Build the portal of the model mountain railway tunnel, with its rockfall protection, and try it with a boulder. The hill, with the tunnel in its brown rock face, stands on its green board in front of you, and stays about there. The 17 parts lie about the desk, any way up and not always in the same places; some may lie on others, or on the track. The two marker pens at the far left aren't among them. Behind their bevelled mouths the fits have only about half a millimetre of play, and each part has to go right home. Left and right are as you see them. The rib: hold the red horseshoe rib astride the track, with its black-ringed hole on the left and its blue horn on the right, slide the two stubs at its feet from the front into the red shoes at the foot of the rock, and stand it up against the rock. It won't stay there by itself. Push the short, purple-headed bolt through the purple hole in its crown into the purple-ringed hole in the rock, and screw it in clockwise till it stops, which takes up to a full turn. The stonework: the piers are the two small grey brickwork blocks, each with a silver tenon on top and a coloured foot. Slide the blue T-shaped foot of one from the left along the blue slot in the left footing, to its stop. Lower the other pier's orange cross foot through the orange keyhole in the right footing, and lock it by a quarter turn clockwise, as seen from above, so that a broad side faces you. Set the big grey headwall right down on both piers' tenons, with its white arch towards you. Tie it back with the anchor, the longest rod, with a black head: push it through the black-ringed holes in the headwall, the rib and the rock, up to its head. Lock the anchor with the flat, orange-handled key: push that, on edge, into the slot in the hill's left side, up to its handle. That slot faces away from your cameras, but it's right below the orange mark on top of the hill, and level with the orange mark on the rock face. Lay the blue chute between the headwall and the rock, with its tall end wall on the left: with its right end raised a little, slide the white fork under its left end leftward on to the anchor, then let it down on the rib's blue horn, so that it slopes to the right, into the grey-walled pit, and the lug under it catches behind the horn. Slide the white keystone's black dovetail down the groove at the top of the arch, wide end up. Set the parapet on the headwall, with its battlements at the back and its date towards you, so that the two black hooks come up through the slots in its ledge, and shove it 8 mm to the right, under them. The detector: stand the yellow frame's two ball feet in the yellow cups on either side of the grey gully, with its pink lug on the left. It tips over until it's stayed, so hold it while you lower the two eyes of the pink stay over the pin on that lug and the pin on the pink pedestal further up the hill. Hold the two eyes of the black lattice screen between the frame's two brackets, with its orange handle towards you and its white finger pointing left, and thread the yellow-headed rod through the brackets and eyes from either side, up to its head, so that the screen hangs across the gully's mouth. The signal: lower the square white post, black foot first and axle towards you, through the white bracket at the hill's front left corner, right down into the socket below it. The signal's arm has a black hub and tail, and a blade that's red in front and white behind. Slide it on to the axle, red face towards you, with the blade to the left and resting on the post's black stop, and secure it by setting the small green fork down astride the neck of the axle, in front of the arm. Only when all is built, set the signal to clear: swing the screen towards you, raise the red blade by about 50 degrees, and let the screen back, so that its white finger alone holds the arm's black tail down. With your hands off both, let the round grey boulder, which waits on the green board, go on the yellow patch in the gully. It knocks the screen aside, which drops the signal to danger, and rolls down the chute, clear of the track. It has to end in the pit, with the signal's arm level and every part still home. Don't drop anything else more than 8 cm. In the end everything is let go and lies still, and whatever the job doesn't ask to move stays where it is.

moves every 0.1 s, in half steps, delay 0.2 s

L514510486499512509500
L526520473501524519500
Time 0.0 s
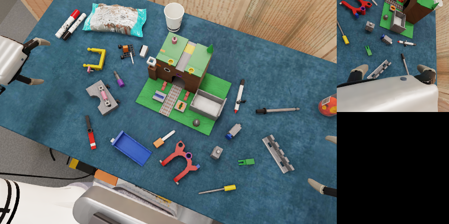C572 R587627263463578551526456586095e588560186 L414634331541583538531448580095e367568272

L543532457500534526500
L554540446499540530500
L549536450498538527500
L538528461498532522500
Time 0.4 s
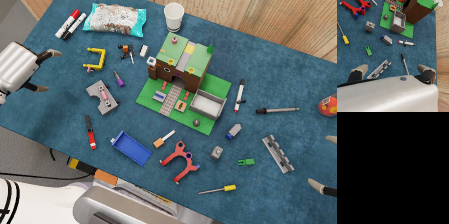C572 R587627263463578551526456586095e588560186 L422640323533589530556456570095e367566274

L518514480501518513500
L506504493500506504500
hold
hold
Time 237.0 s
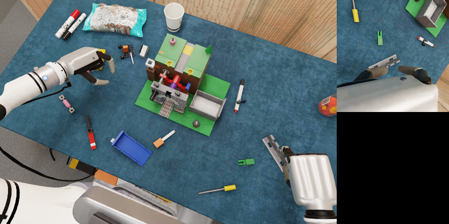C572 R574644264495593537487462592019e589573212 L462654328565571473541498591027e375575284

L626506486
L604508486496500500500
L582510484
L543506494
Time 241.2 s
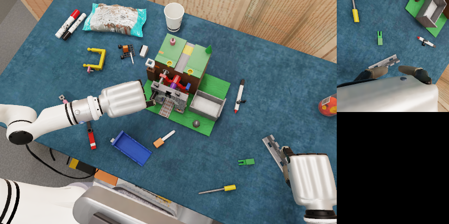C572 R574644264495593537487462592019e589573212 L481657304530592526594467509028e386584293

L506530444538542509500
L505534442535542507500
L506536444535542506500
L507540443534544504500
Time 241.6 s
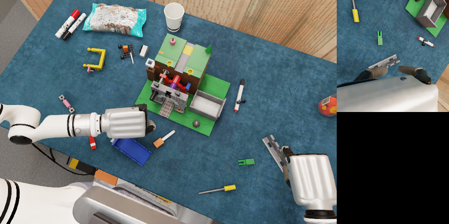C572 R574644264495593537487462592019e589573212 L482664293535584541593475473028e390587295

L507542448534546504500
L509548451532548504500
L510554455529548503500
L516556470527542502500
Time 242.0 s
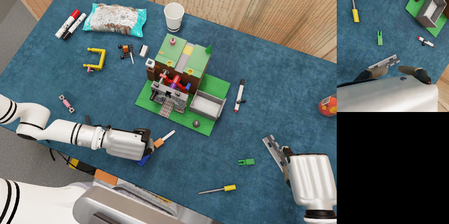C572 R574644264495593537487462592019e589573212 L483673283546575547579489440028e398592297

L520554481522536500500
L516530491511520500500
L508508493502508499500
hold
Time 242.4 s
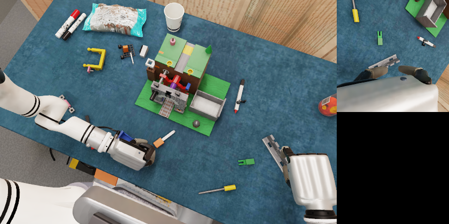C572 R574644264495593537487462592020e589573212 L485683279557568546563501422028e407597299

hold
hold
hold
L507508506
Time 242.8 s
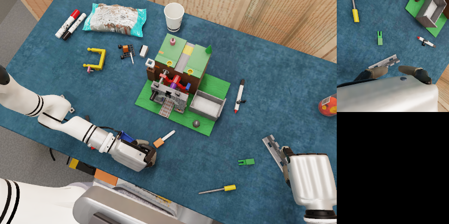C572 R574644264495593537487462592020e589573212 L486683278557568545562500422028e409598299

L513516510
L514516509
L513508506
L510506504
L509506507
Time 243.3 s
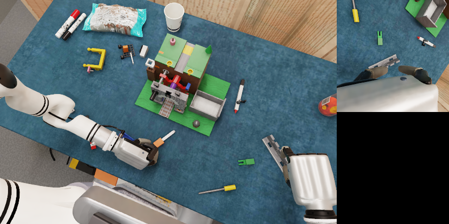C572 R574644264495593537487462592020e589573212 L488686280557569545562500421028e411600298

L509508507
L511508506
L511508506
L509504505
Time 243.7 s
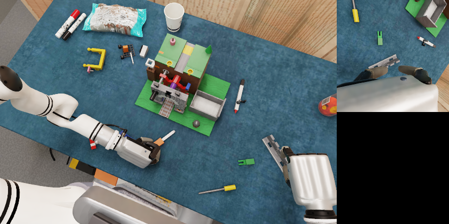C572 R574644264495593537487462592020e589573212 L489688281557569545562500421028e413602297

L503500503
hold
hold
hold
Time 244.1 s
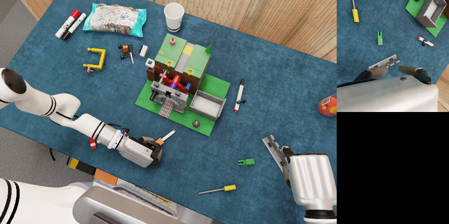C572 R574644264495593537487462592020e589573212 L490688282557568545562500421028e414603297

L501500502501500502468
L501500502501500502468
L499500503502500499484
L499500503502500499484
L499500498500500500484
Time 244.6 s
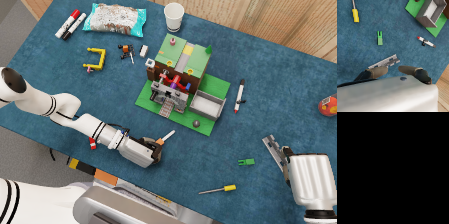C572 R574644264495593537487462592020e589573212 L490688282557568545562501421021e414602297

hold
hold
hold
hold
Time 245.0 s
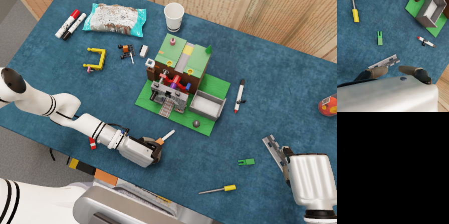C572 R574644264495593537487462592020e589573212 L490688282557568545562501421021e413600298

L500478500
L500454500
L496432521513504501490
L488420535529508503490
L477412561539510506490
L468410577543512506490
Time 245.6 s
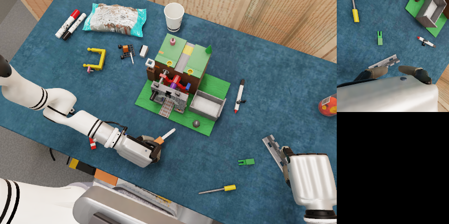C572 R574644264495593537487462592020e589573212 L490675283559564549559508419021e409588303

L464414592548516507490
L462418595550520506490
L461428602552522505490
L462436604552522505490
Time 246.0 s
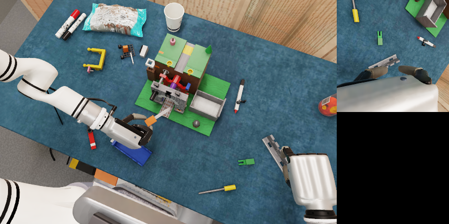C572 R574644264495593537487462592020e589573212 L483657300563548561549536420021e405565308

L462452605552524505490
L462464605552526505490
L464482603551526508490
L467494600549526509490
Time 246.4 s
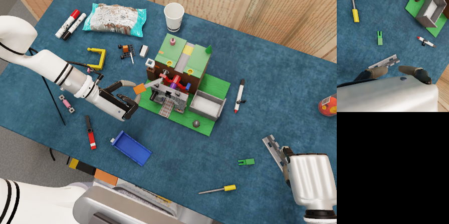C572 R574644264495593537487462592020e589573212 L475647321573527563534566433021e405552307

L470512598549528509490
L474526592546530507490
L482540585544530508490e535558516
L485552581544530508490e541570516
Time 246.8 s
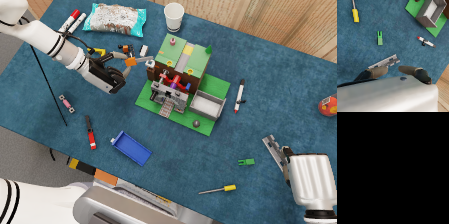C572 R574644264495593537487462592020e589573212 L469648343584509554518588456021e407555308

L501558573542528509490
L510562563543528511490
L528552532536526509490
L543540511532522509490
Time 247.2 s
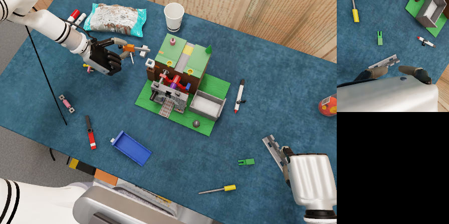C572 R574644264495593537487462592020e589573212 L467659359594500535505599486021e414567310

L535518501517512504490
L512504504
hold
hold
